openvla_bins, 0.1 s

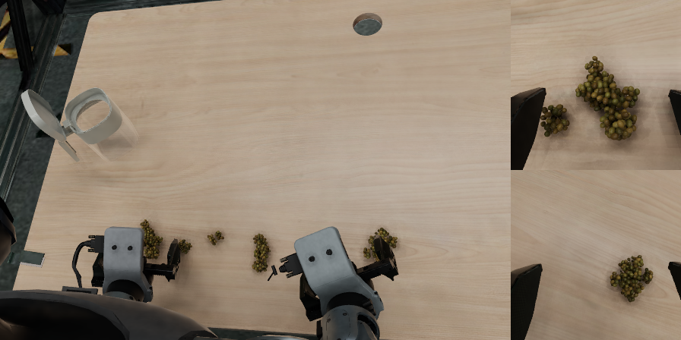R 113 106 653, 11 -42 90, 88 -38 -29, 82. L -163 109 781, 8 -51 86, 100 7 -5, 81. Camera 718, -23 -42 -88

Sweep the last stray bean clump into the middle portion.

128 128 128 128 128 128 255 133 124 128 129 130 132 255
